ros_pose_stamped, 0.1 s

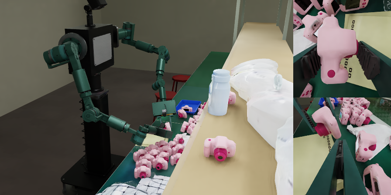R 506 -117 86, 17 87 -47, 98 -20 -1, 0. L 480 -22 83, 29 -50 -81, -95 -26 -18, 49. Camera 949 -1674 908, -32 88 -34, 94 34 0
right_pose: {position: {x: 0.5059, y: -0.1175, z: 0.0857}, orientation: {x: -0.664, y: -0.540, z: -0.398, w: 0.329}}
right_gripper: {position: 0.0000}
left_pose: {position: {x: 0.4797, y: -0.0224, z: 0.0829}, orientation: {x: 0.741, y: -0.598, z: 0.285, w: 0.109}}
left_gripper: {position: 0.0487}

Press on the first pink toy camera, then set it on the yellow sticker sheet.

right_pose: {position: {x: 0.5054, y: -0.1111, z: 0.0828}, orientation: {x: -0.666, y: -0.541, z: -0.396, w: 0.327}}
left_pose: {position: {x: 0.4799, y: -0.0218, z: 0.0834}, orientation: {x: 0.738, y: -0.601, z: 0.287, w: 0.106}}
left_gripper: {position: 0.0064}
